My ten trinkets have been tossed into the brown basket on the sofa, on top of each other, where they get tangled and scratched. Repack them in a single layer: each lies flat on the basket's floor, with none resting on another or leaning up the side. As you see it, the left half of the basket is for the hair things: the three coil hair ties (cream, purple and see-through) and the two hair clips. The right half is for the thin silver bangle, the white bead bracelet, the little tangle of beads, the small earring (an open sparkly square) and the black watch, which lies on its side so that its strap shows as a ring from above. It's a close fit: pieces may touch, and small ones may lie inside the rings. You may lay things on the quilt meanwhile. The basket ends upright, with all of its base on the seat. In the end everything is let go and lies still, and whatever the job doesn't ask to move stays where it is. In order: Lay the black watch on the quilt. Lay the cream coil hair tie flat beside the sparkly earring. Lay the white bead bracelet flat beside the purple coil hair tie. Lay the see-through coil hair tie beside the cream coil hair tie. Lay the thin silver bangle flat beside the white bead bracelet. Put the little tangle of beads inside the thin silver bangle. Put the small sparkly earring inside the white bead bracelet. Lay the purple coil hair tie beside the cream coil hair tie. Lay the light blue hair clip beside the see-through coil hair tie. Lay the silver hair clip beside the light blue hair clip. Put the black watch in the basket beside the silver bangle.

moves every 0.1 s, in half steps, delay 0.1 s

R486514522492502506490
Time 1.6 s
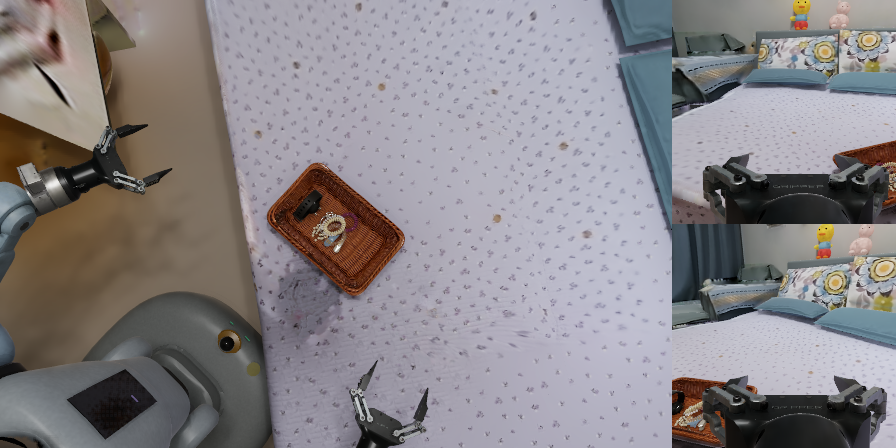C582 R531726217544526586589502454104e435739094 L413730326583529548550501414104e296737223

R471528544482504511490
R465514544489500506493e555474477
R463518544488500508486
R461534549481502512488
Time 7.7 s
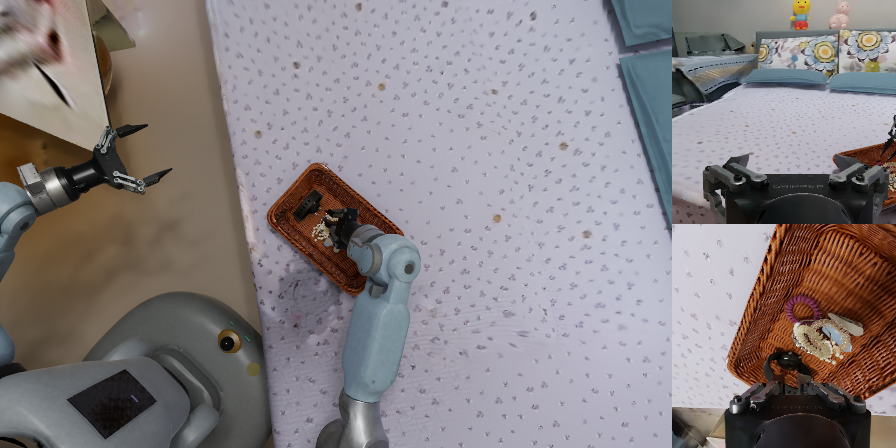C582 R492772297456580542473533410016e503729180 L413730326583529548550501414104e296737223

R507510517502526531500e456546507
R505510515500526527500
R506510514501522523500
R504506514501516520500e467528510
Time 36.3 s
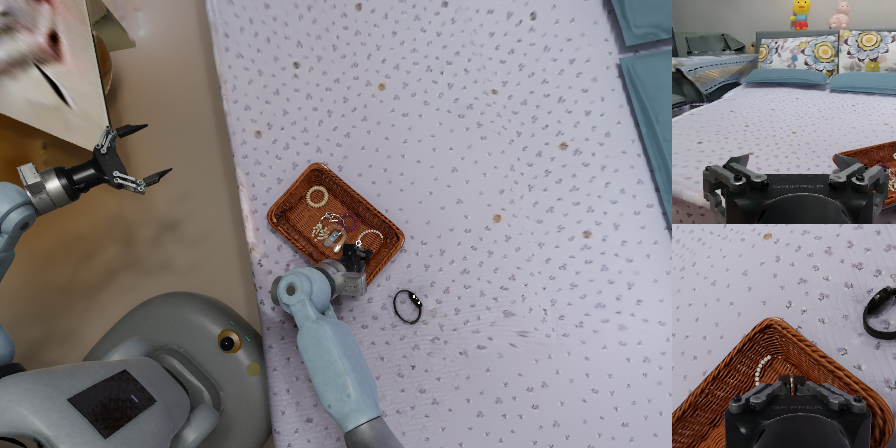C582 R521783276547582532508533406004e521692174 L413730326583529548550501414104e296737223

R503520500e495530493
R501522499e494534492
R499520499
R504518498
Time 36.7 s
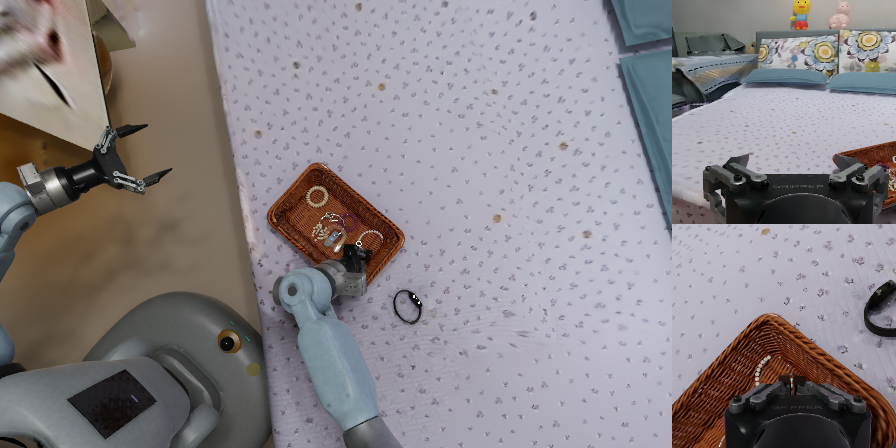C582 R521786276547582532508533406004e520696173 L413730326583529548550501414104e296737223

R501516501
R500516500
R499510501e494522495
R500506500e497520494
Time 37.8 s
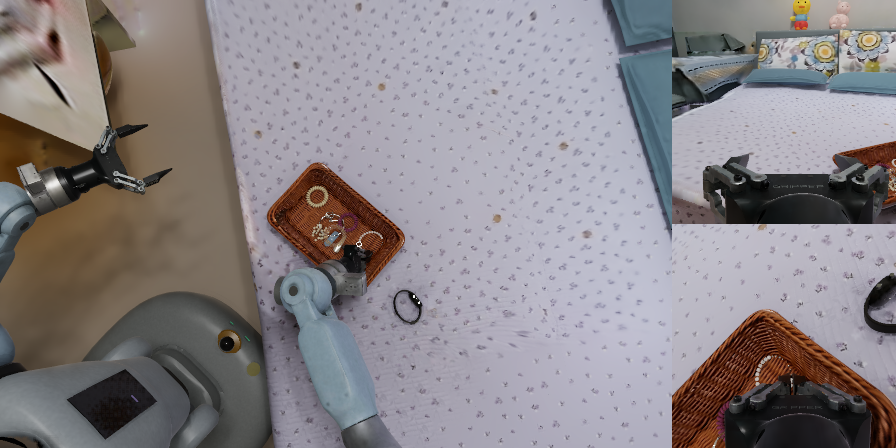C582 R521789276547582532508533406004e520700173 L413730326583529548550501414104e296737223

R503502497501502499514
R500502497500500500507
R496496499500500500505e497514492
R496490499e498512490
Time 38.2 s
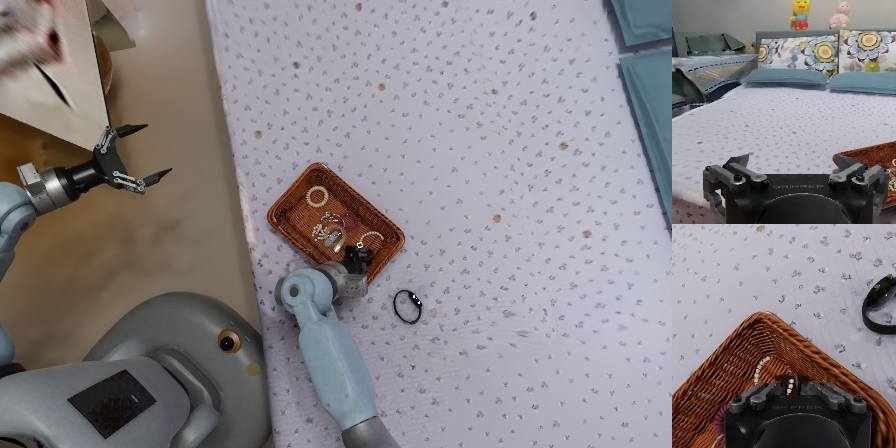C582 R522789275548582532507533406012e520700172 L413730326583529548550501414104e296737223

R490474499492488503500
R491456498485478505500
R492444506485476502508
R483452507483474504508
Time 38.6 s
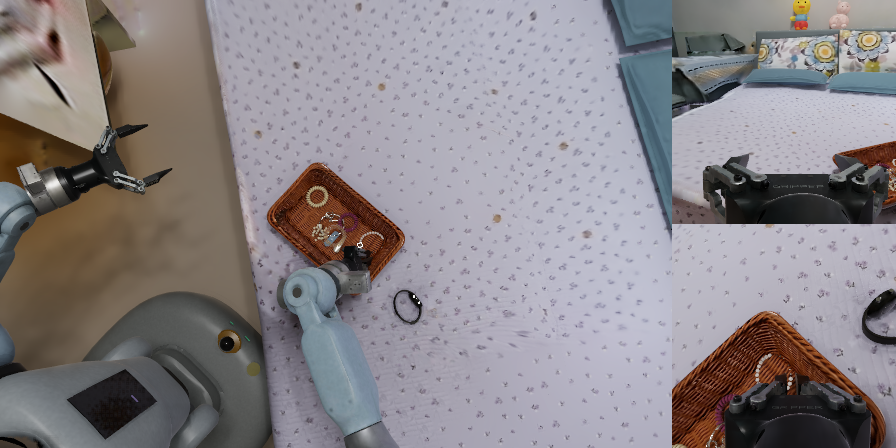C582 R521784274543585530516526405012e520698171 L413730326583529548550501414104e296737223

R472466510480472504507
R471474511482472502500
R465486515482472502500
R465492512480474504500e496466540
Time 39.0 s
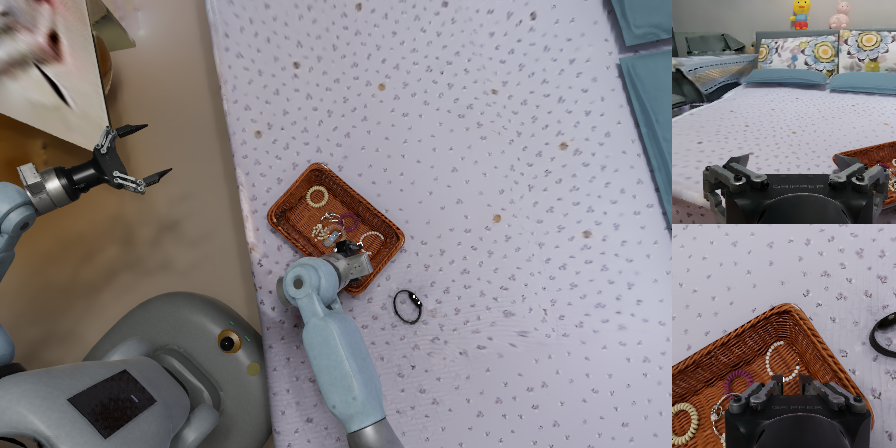C582 R515778275535590525534513407020e521692175 L413730326583529548550501414104e296737223

R462494512480474504500e494466543
R468490514482474502500
R481496507489484501500
R485494508492488500500
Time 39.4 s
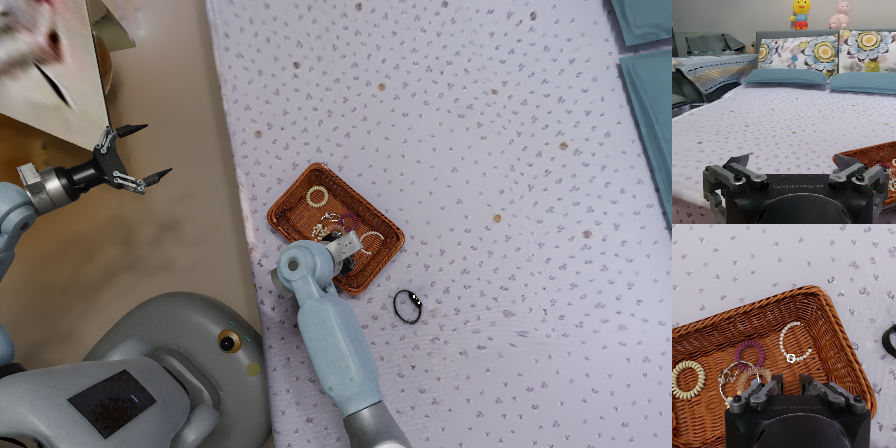C582 R507778277528594519550502414020e520687182 L413730326583529548550501414104e296737223

R480498504487484502500
R477494511487484502500
R489496506492490500500
R490496505494492500500
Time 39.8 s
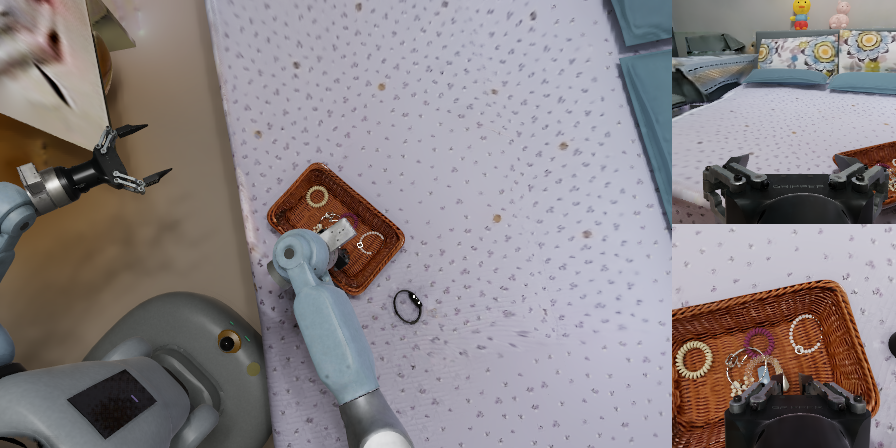C582 R503777278525596514559496419020e518686187 L413730326583529548550501414104e296737223

R490498502494492500500e497482516
R485496505494490500500e493480520
R488496505492490500500
R488498505492490500500
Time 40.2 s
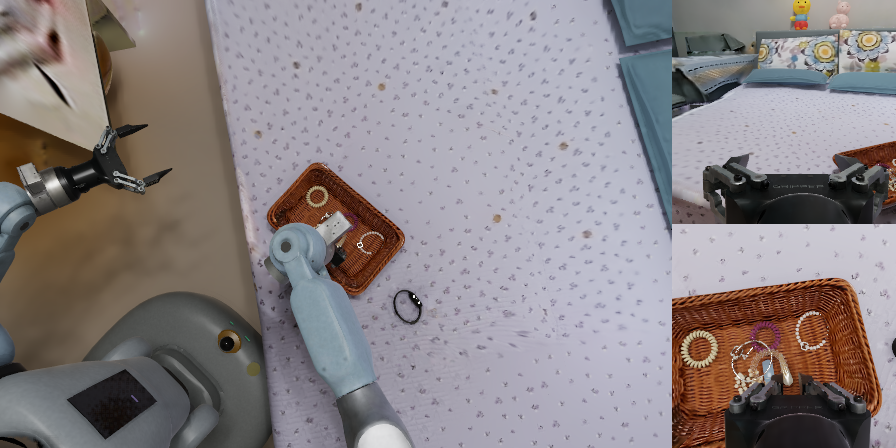C582 R500777279523597511564493423020e518683190 L413730326583529548550501414104e296737223

R493498505497494500500
hold
hold
hold
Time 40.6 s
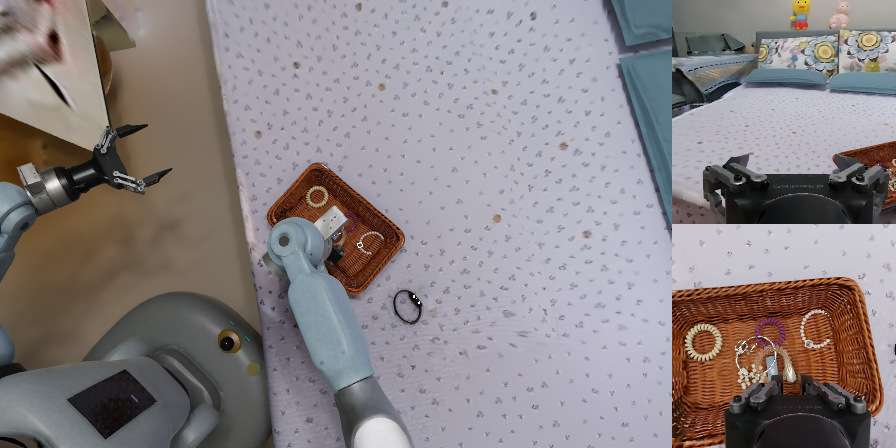C582 R499777279523597509566491425020e517683192 L413730326583529548550501414104e296737223

hold
R508516510
R516534518
R516542512
R510538504
R504524501
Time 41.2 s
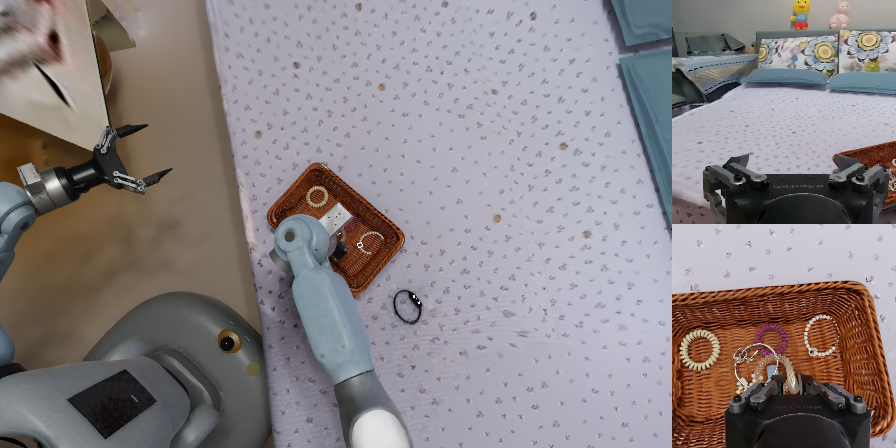C582 R502782282523597510567492426020e516685193 L413730326583529548550501414104e296737223

R500514500
R499506501500500500485
R499504501500500500485
R500502500499500501491
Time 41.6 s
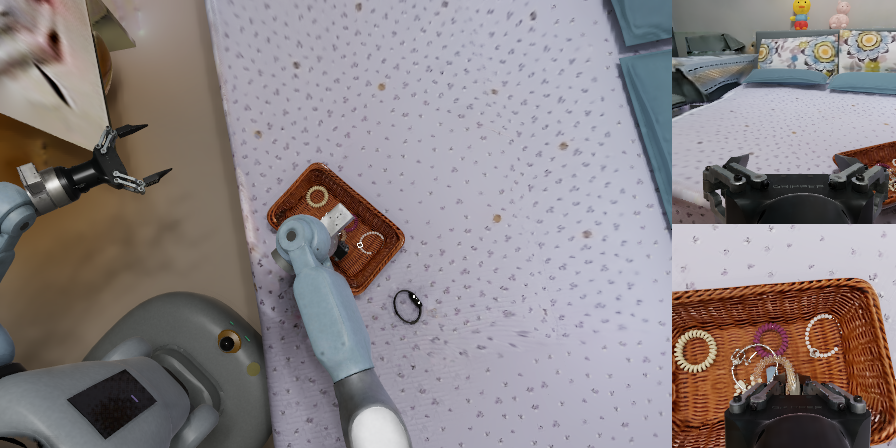C582 R502785282523597509566492426009e516686194 L413730326583529548550501414104e296737223

hold
hold
hold
hold
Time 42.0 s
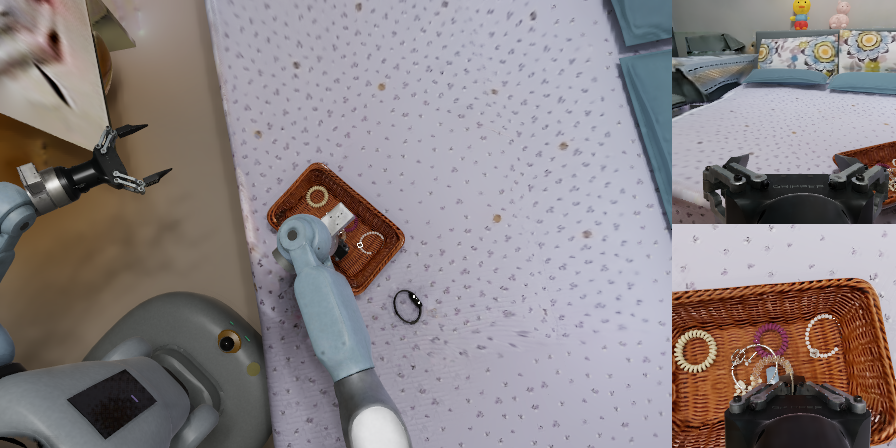C582 R502785282522597509567492426003e516686194 L413730326583529548550501414104e296737223

R500492500
R499480499
R499464501
R500454503
R502468504
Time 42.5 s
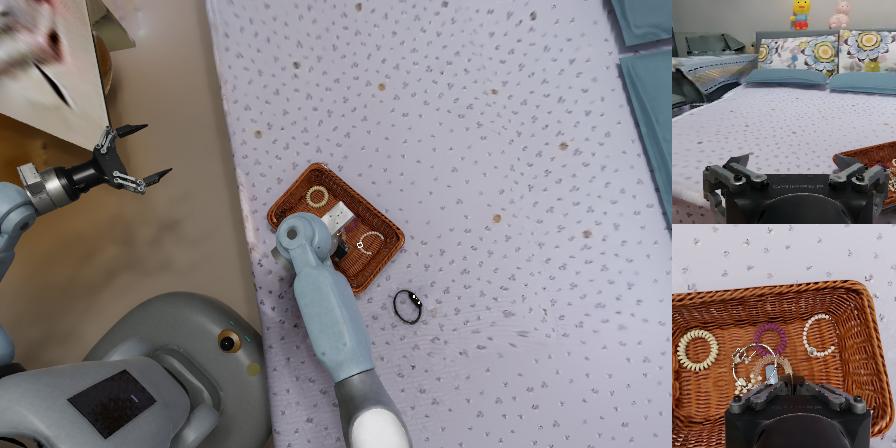C582 R502781282522597508566491426002e516685193 L413730326583529548550501414104e296737223

R500488503
hold
hold
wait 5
R501504501506486500517
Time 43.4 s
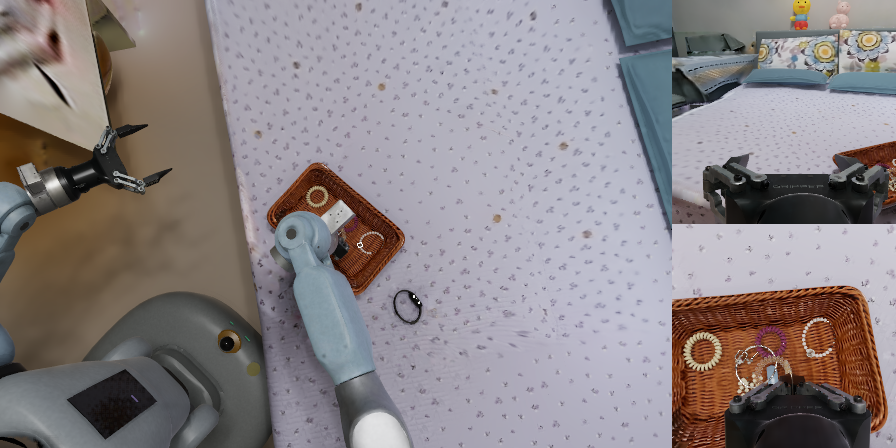C582 R502778282522597509567492426002e516683192 L413730326583529548550501414104e296737223

R503512503511474502517
R504520496512472505513
R500524494510470507500
R498524496509474505500
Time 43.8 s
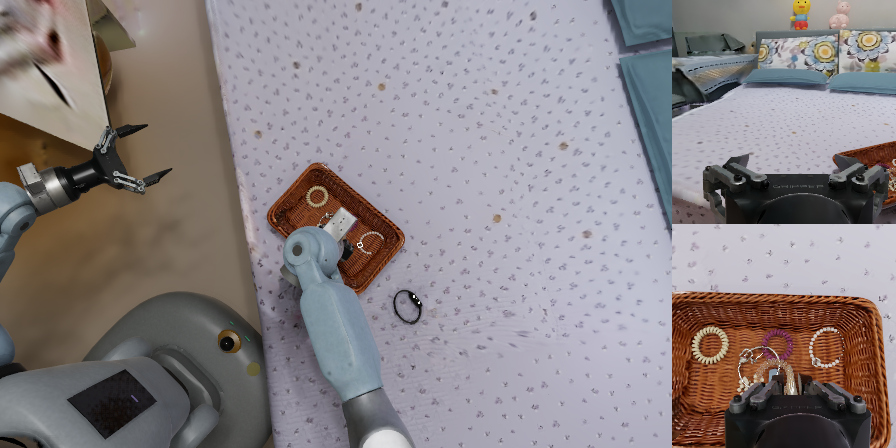C582 R503780283518596520579499438018e519684186 L413730326583529548550501414104e296737223

R501524496507478504500
R500528497503488503500
R501532496
R499524499e498486511
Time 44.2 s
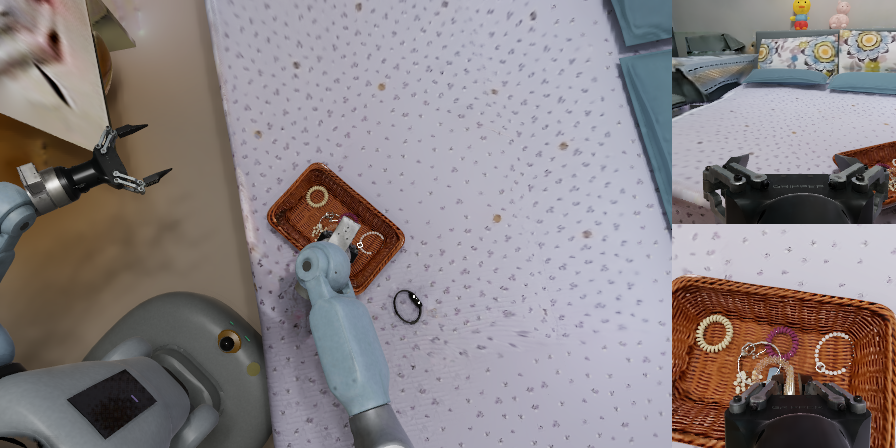C582 R503784283513596527586503449019e520685181 L413730326583529548550501414104e296737223

R501514499e499476513
R507502501501500499486
R504500501501500499486
R503502500500500500491
